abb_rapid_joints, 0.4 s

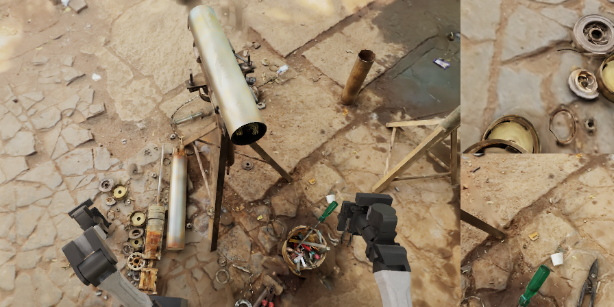R joints 0 72 71 -41 -1 0, 334 -304 415, 74 3 -68, 2 -100 -2, 73. L joints 45 126 61 14 2 0, 324 624 104, 47 42 -78, 69 -72 3, 3. Camera 39 75 1387, 46 3 -89, 7 -100 1
T_ROB_R: MoveAbsJ [0.4,71.9,70.8,-41.4,-0.9,0.5], vmax, fine, tool0;
T_ROB_R: g_MoveTo 73.2;
T_ROB_L: MoveAbsJ [44.7,126.0,60.8,14.0,2.1,-0.2], vmax, fine, tool0;
T_ROB_L: g_MoveTo 3.0;

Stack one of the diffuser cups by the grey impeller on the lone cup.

T_ROB_L: MoveAbsJ [45.0,135.2,70.0,13.0,2.1,-0.4], vmax, fine, tool0;
T_ROB_L: g_MoveTo 0.0;
